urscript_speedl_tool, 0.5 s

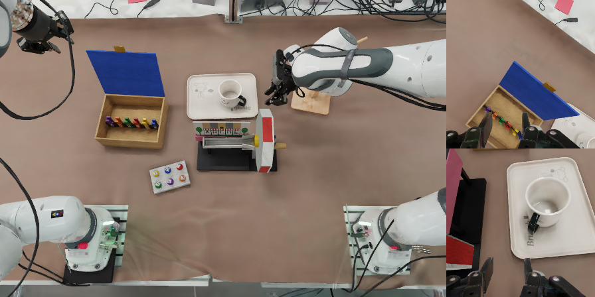R 160 892 510, -50 87 -5, 5 9 100, 40. L -448 594 510, -3 95 32, 81 -16 57, 38. Camera 1046, -1 95 32, 100 1 0

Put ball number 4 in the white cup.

speedl(in_tool([-0.060, -0.086, -0.024, 0.05, 0.12, 0.03]), a=5) # right
rq_move(136) # right
speedl(in_tool([0.025, -0.010, -0.027, 0.01, 0.13, 0.31]), a=5) # left
rq_move(142) # left
